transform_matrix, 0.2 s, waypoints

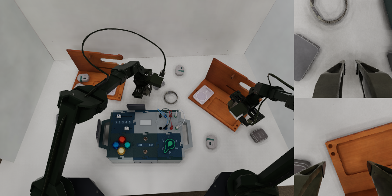R 300 -403 72, -6 5 -100, 87 49 -3, 68. L 442 -5 56, -9 -27 -96, -93 37 -1, 14. Camera -3 -1 871, 46 0 -89, -3 -100 -2
right matrix: -0.484 0.873 -0.057 0.300 0.872 0.487 0.049 -0.403 0.070 -0.026 -0.997 0.072; gripper: 0.068
left matrix: -0.355 -0.930 -0.093 0.442 -0.890 0.367 -0.272 -0.005 0.287 -0.014 -0.958 0.056; gripper: 0.014

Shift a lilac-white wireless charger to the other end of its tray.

right matrix: -0.533 0.843 -0.066 0.330 0.844 0.536 0.029 -0.370 0.059 -0.040 -0.997 0.073
left matrix: -0.318 -0.945 -0.070 0.455 -0.914 0.326 -0.242 0.034 0.251 -0.013 -0.968 0.066; gripper: 0.022
